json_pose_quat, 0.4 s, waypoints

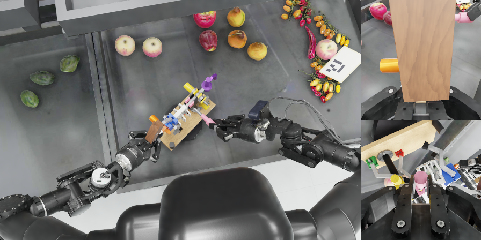R 326 -106 232, 35 74 -57, -57 65 50, 22. L 309 85 220, 56 -65 -51, -75 -66 1, 10. Camera 95 30 1314, 23 -2 -97, -9 -100 0
{"right": {"position": [0.326, -0.106, 0.232], "rotation": [0.290, -0.210, 0.861, 0.361], "gripper": 0.022}, "left": {"position": [0.309, 0.085, 0.220], "rotation": [0.207, 0.793, -0.359, 0.447], "gripper": 0.010}}

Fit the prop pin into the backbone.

{"right": {"gripper": 0.000}, "left": {"position": [0.313, 0.081, 0.258], "rotation": [0.173, 0.830, -0.378, 0.372], "gripper": 0.000}}
